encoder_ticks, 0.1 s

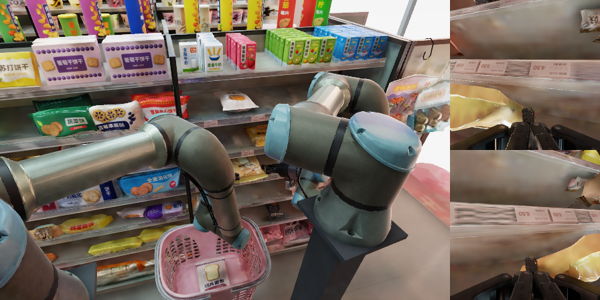R joints 40 8 99 -228 -32 -40, 574 -422 -447, 82 34 -45, -27 94 22, 0. L joints 30 12 64 -227 -68 -25, 590 -248 -449, 74 -50 -45, 46 86 -21, 0. Camera -254 84 343, 76 -28 -59, -35 -94 0
2501,2139,3172,-547,1683,1589,0,2391,2190,2775,-540,1277,1762,0

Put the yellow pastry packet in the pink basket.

2466,2150,3274,-590,1688,1519,0,2358,2155,2913,-625,1298,1729,0
